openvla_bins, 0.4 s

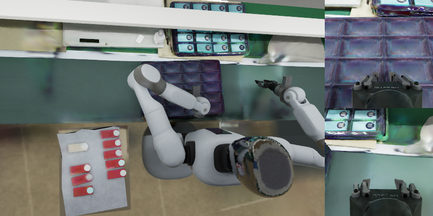R 643 -181 1353, -18 -40 90, 98 -7 17, 61. L 141 -122 1337, -18 -39 90, 98 -7 17, 26. Camera 1376, 15 -8 -98

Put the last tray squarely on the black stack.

128 128 128 128 128 128 154 123 113 75 128 130 129 129
